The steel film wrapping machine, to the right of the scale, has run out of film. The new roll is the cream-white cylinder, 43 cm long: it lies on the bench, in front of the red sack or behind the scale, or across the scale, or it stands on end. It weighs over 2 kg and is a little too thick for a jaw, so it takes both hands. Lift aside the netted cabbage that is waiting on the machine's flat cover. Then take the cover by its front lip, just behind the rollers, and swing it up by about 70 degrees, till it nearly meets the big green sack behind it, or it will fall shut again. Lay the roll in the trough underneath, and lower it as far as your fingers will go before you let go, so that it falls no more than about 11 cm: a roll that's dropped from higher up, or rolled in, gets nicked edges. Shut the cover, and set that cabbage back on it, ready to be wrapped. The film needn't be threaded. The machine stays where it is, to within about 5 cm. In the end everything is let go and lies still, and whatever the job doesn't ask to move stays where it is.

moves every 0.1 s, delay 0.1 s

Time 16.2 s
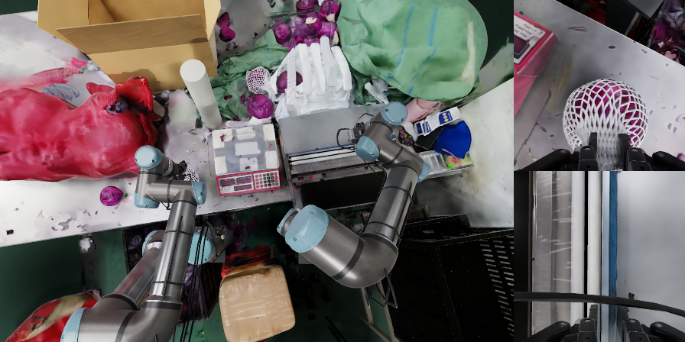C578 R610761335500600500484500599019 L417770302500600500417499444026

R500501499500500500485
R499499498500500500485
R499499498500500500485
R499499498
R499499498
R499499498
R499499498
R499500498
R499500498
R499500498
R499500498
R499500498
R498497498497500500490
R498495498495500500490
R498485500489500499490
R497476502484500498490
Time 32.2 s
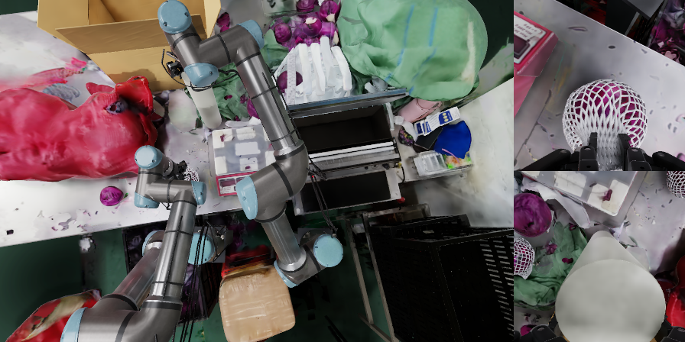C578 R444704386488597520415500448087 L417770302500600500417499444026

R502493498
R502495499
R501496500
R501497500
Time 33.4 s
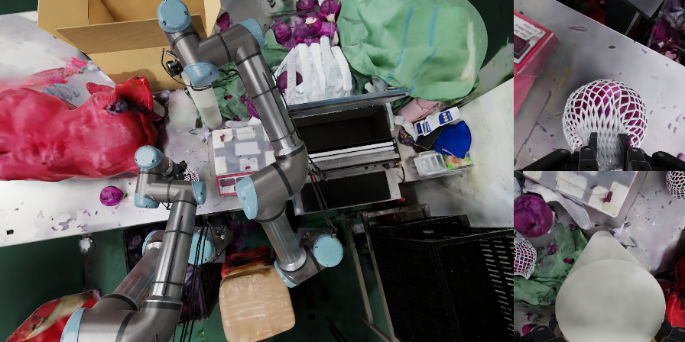C578 R444703385488597520415500448087 L417770302500600500417499444026

R484497484
R480496479
R477494475
R474493469
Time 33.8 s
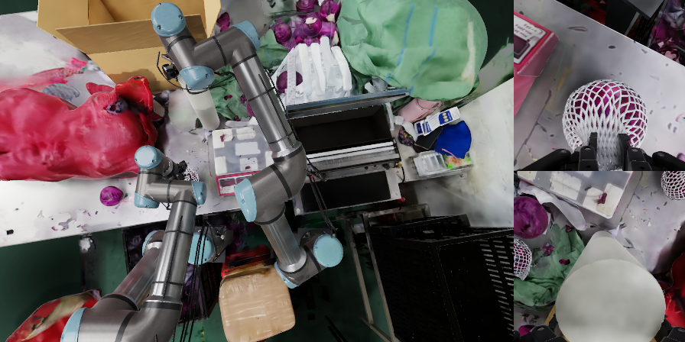C578 R441703382488597520415500448087 L417770302500600500417499444026

R472492465
R472488460
R472484456
R474479452
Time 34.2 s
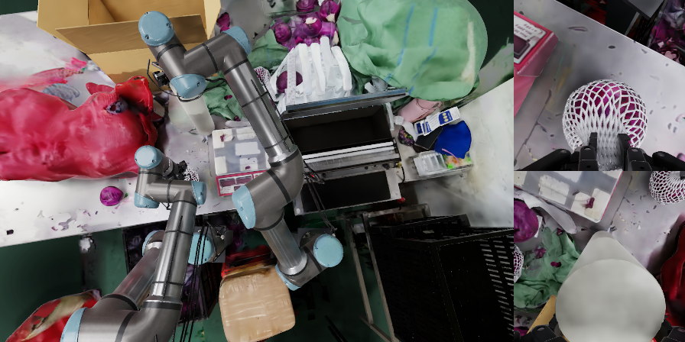C578 R435701374488597520415500448087 L417770302500600500417499444026

R477476449
R482471447
R486468446
R493463447500501500490
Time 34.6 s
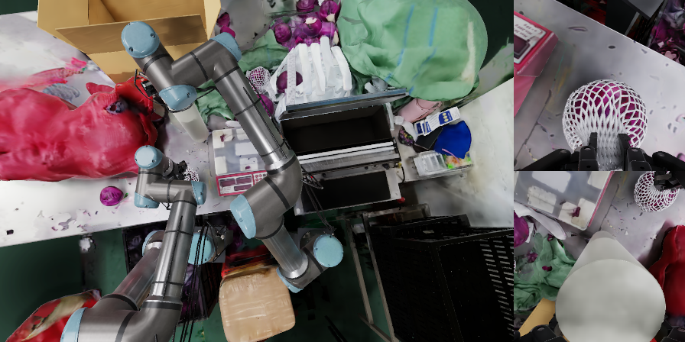C578 R429696363488597520415500448087 L417770302500600500417499444026

R499460448501502500490
R509456451501503501490
R516453454501504501490
R526454459500507501490
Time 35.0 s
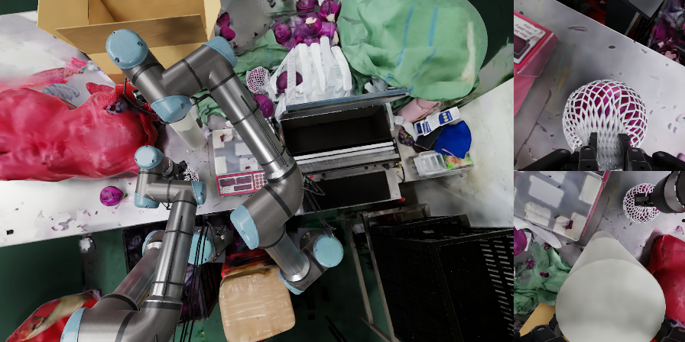C578 R428687351488597520414500449087 L417770302500600500417499444026

R532455463500508500490
R540458469500511500490
R546460473500514500490
R553464479500517500490
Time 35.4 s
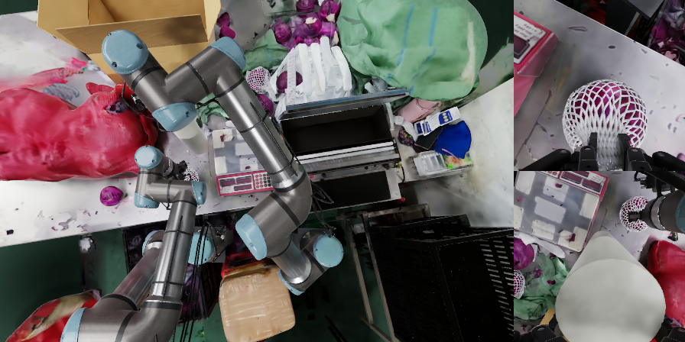C578 R436677342489597521411500455087 L417770302500600500417499444026

R559467484500520500490
R565471489500523500490
R569475492500525500490
R572479496500529500490
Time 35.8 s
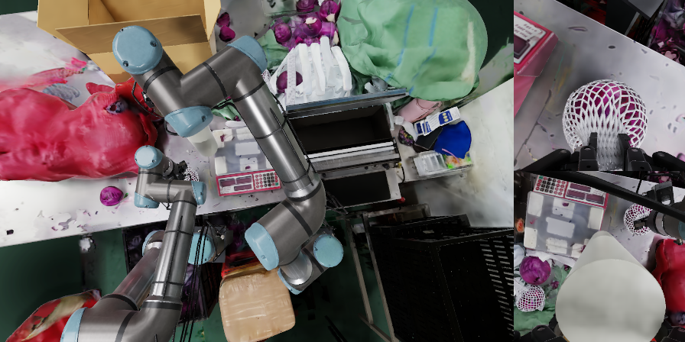C578 R449669338493597523405500469087 L417770302500600500417499444026

R574482498500531500490
R576485500500533500490
R577488501500535500490
R578490501500537500490
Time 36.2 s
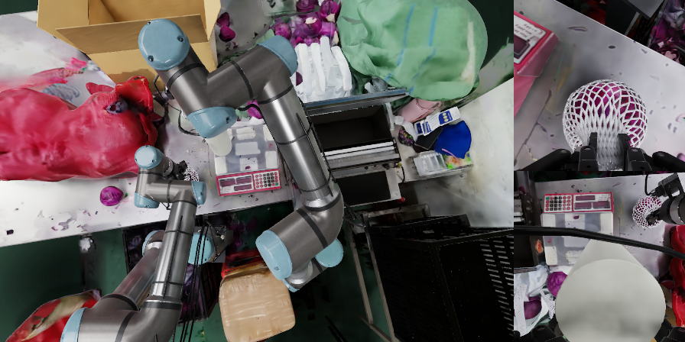C578 R467664338499597524400500494087 L417770302500600500417499444026

R578491502500538500490
R578492502500539500490
R578493502500539500490
R578494502500539500490
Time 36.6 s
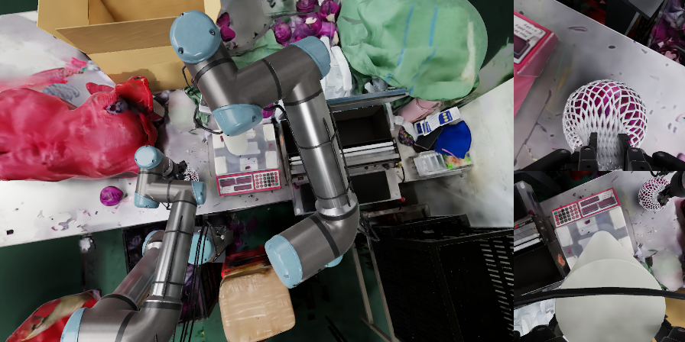C578 R485662339506597523403500525087 L417770302500600500417499444026

R578495502500539500490
R578496502500539500490
R577497502500538500490
R577498503500537500490
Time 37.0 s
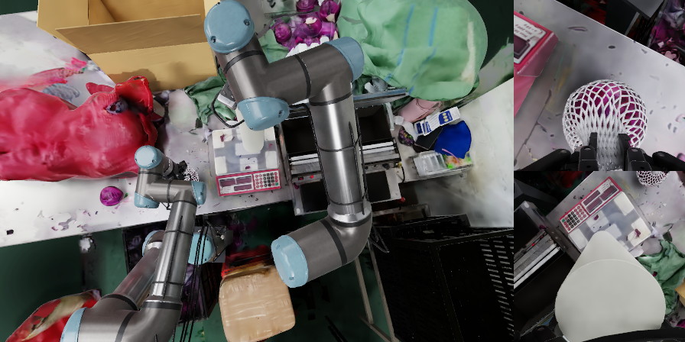C578 R504660340513597520416500555087 L417770302500600500417499444026

R576499503500536500490
R576499503500535500490
R576500503500534500490
R573501503500532500490
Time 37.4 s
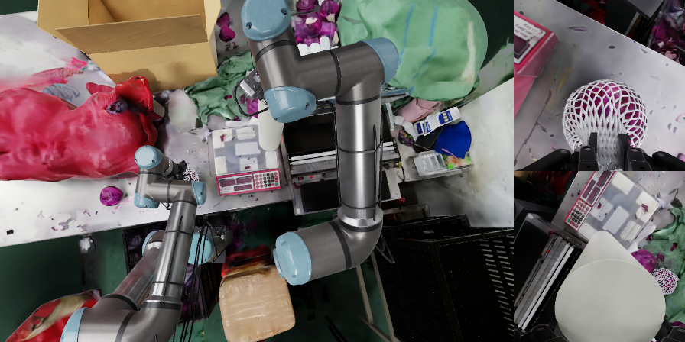C578 R522660341518597515436500577087 L417770302500600500417499444026

R571503503500530500490
R565505503500527500490
R560508503500525500490
R552512503499522500490
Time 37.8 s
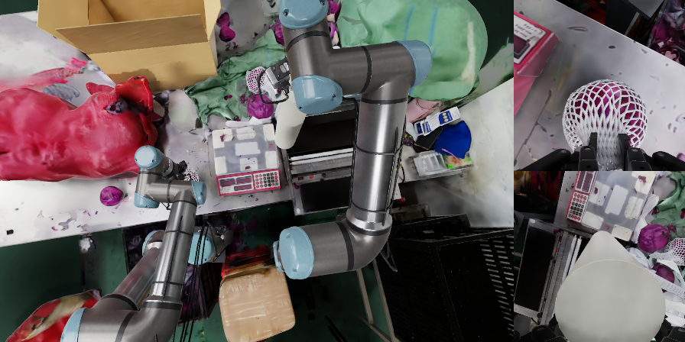C578 R539660342522597510458500591087 L417770302500600500417499444026

R546515503499520500490
R538518504500517500490
R533521504500515500490
R525526503500512500490
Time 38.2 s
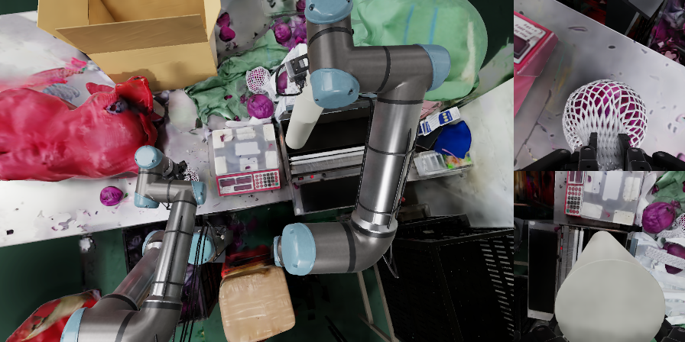C578 R551664343523597506474500597088 L417770302500600500417499444026

R518530503500510500490
R511536502500507500490
R505540502500504500490
R500544502
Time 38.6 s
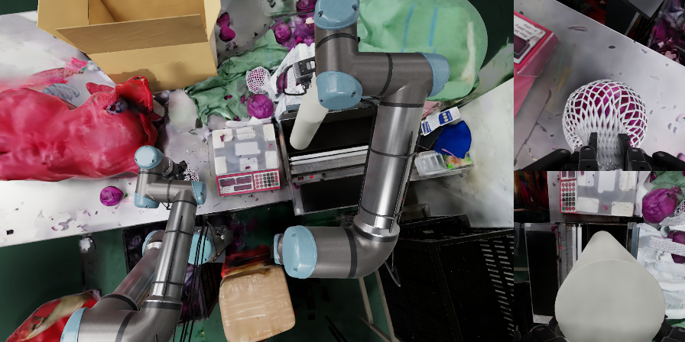C578 R556670344523597504482500598088 L417770302500600500417499444026

R497547502
R496547501
R495547501
R495544501
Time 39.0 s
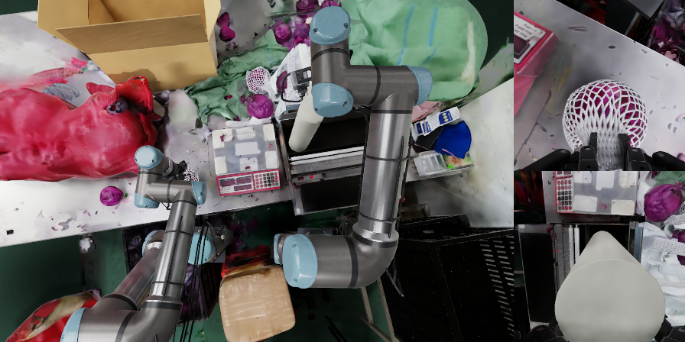C578 R556681345523597504484500599088 L417770302500600500417499444026

R495542501
R496538501
R496535500
R497530500
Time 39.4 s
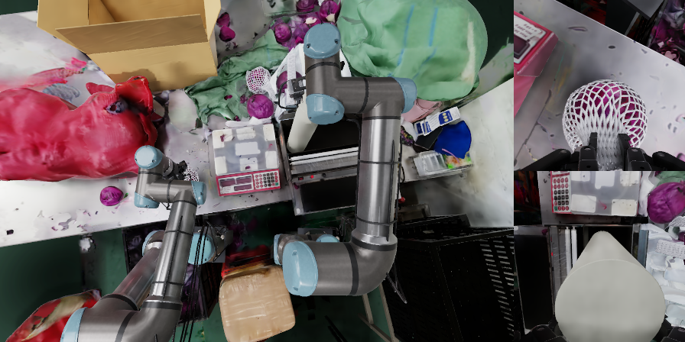C578 R555691345523597504484500599088 L417770302500600500417499444026

R497525500
R498520500
R498515500
R499510500
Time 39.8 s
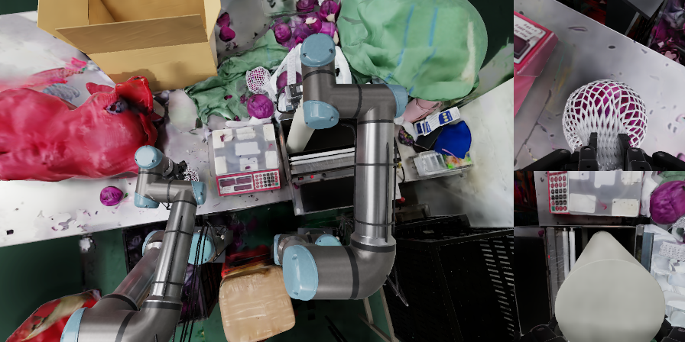C578 R554698345523597503484500599088 L417770302500600500417499444026

R499506500
R499504500
R499502500
hold
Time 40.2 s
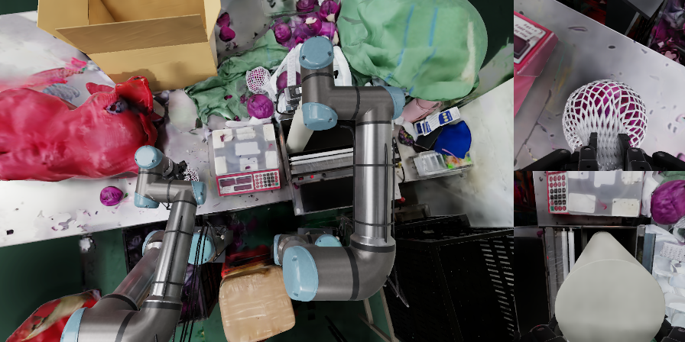C578 R554700345523597504484500599088 L417770302500600500417499444026

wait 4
R500501500
R501502500
R501504500
R501506500
R502508500
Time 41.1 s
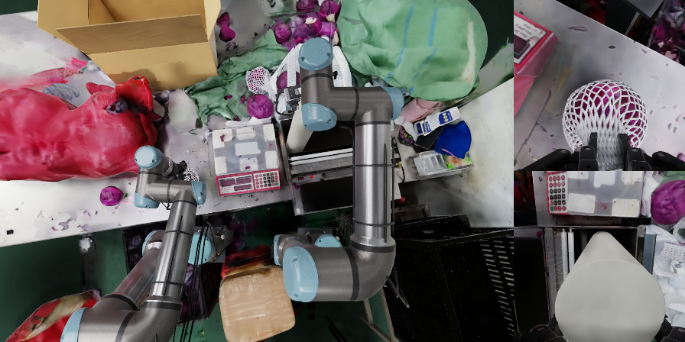C578 R554700345523597504484500599088 L417770302500600500417499444026

R505509501
R507509501500500501490
R512508502500500502490
R516507502500500504490
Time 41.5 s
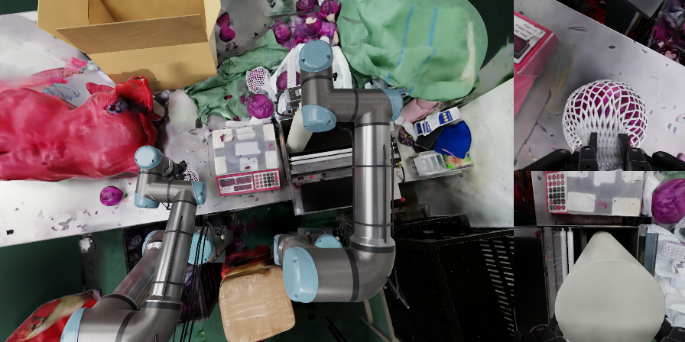C578 R555702345523597504484500599088 L417770302500600500417499444026

R522505503499500505490
R527504503499500506490
R534502503499500508490
R539502502500500509490
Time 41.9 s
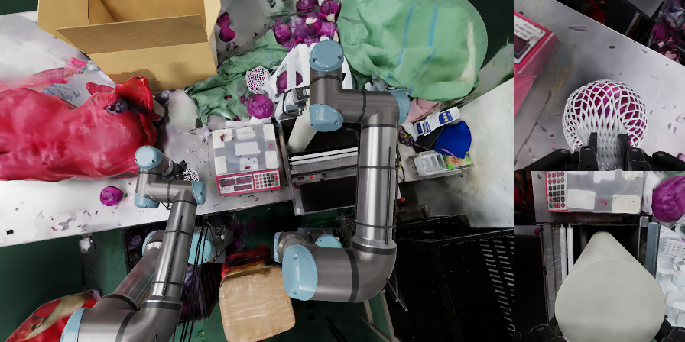C578 R559704346520598503484500599088 L417770302500600500417499444026

R546503501501500510490
R551504500501500510490
R557507499502499511490
R562509498502499512490
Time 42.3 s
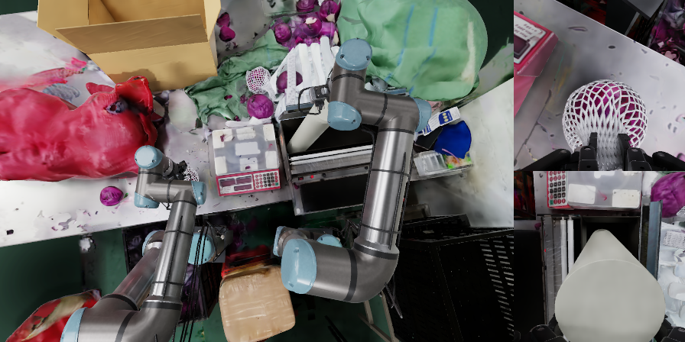C578 R570704346512599504484498599088 L417770302500600500417499444026

R567513497502499513490
R570516497502499513490
R572520497502499514490
R573523498502499514490
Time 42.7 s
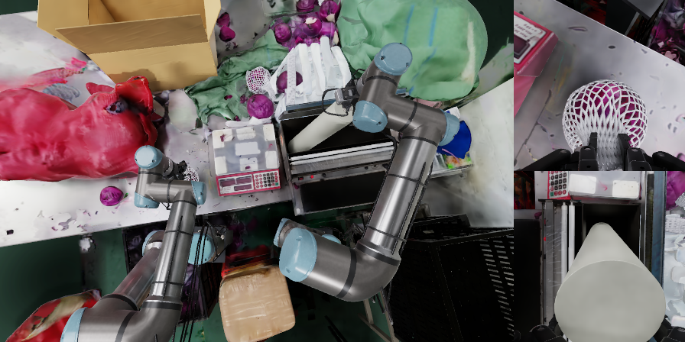C578 R585706346502600506483495598087 L417770302500600500417499444026

R573527500501499513490
R573530502501499513490
R572534504501499512490
R571537506500499512490
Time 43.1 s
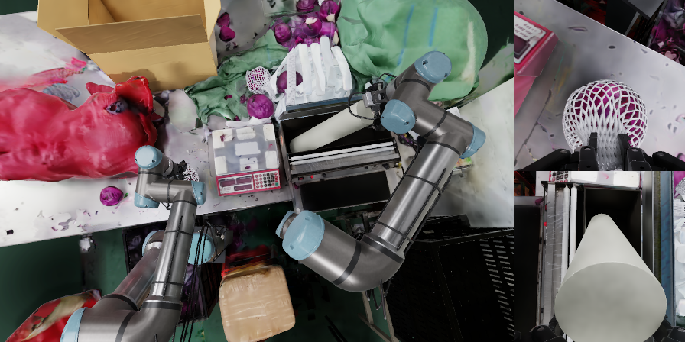C578 R603711346492599507483492598087 L417770302500600500417499444026

R568541508500498512490
R566544510499498511490
R564548512499498511490
R561551514499499511490
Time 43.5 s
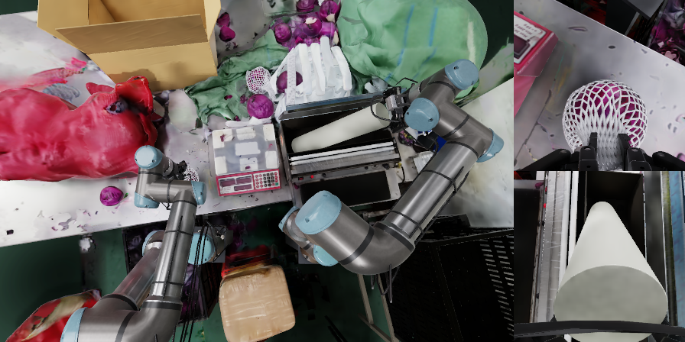C578 R620720348483598507483490598087 L417770302500600500417499444026

R558554515498499511490
R556556516498499511490
R552558516497499511490
R549559516497499511490
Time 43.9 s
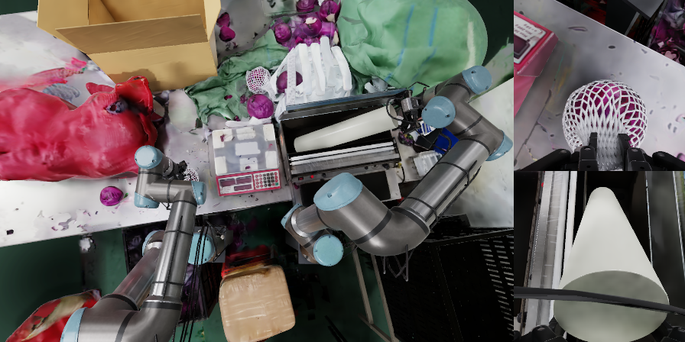C578 R634731352475597506483489598087 L417770302500600500417499444026

R544559516497499511490
R539558515497499510490
R533554514497499510490
R528550513497499509490
